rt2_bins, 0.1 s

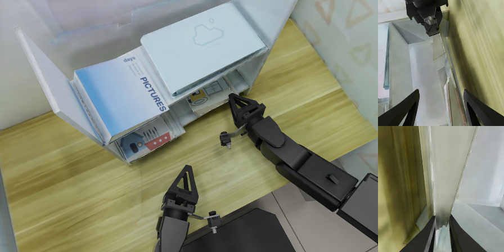R 527 -186 76, 98 12 -17, 17 3 99, 17. L 393 23 101, 78 -61 -14, 0 22 -97, 60. Camera 310 53 704, 30 -14 -94, -43 -90 0

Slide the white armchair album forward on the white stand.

0 124 127 127 128 128 128 255 128 128 128 128 128 128 99
